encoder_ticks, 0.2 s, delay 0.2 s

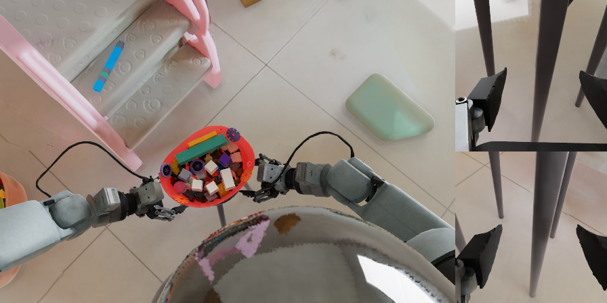R joints -87 54 19 110 0 -10 -36, 312 -98 250, 44 67 -60, 86 -51 7, 68. L joints 158 48 -66 -90 -55 -29 17, 328 45 255, -4 -83 -56, -100 5 -1, 68. Camera 119 14 1236, 26 -11 -96, -37 -93 0
1056,2661,2270,3304,2047,1934,1641,68,3850,2589,1295,1023,1421,1716,2246,68

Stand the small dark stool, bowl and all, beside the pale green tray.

1077,2673,2252,3294,2034,1923,1646,54,3858,2605,1295,1028,1418,1717,2235,55
